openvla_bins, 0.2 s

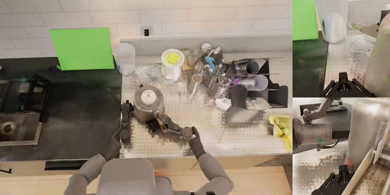R 2 154 1251, -93 -23 30, 34 -83 44, 0. L -121 25 1318, 1 -79 61, 100 0 -2, 0. Camera 1222, -1 -47 -88

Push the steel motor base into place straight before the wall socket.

130 123 128 130 128 130 0 132 126 127 130 130 128 0
